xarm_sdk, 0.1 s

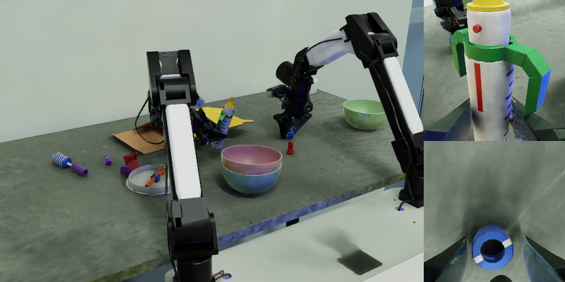R 468 -306 14, 23 1 -97, 19 -98 3, 47. L 430 -31 87, -15 -91 -40, -95 24 -20, 33. Camera -640 667 592, 78 -49 -38, -53 -85 0
right.set_servo_cartesian([468.0, -306.3, 14.3, 178.3, -13.0, 11.1])
right.set_gripper_position(454)
left.set_servo_cartesian([430.2, -31.3, 87.0, -153.0, -63.6, -128.8])
left.set_gripper_position(318)

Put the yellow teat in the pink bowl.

right.set_servo_cartesian([465.1, -305.9, 26.7, 178.2, -13.0, 11.4])
right.set_gripper_position(468)
left.set_servo_cartesian([430.2, -31.3, 87.0, -152.8, -63.6, -128.9])
left.set_gripper_position(0)
